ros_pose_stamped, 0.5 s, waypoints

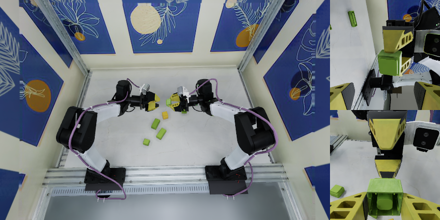R 320 -32 190, 3 98 -19, 100 -2 6, 31. L 323 31 190, -3 -99 -14, -10 -14 99, 63. Camera -113 -5 851, 51 0 -86, -2 -100 -1
right_pose: {position: {x: 0.3201, y: -0.0324, z: 0.1903}, orientation: {x: -0.536, y: -0.552, z: -0.473, w: 0.428}}
right_gripper: {position: 0.0309}
left_pose: {position: {x: 0.3231, y: 0.0311, z: 0.1896}, orientation: {x: 0.753, y: -0.049, z: 0.022, w: 0.656}}
left_gripper: {position: 0.0627}

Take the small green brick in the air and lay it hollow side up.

right_pose: {position: {x: 0.3210, y: -0.0798, z: 0.1553}, orientation: {x: -0.643, y: -0.630, z: -0.304, w: 0.311}}
right_gripper: {position: 0.0209}
left_pose: {position: {x: 0.3041, y: 0.0472, z: 0.1527}, orientation: {x: 0.885, y: -0.080, z: -0.026, w: 0.458}}
left_gripper: {position: 0.0634}
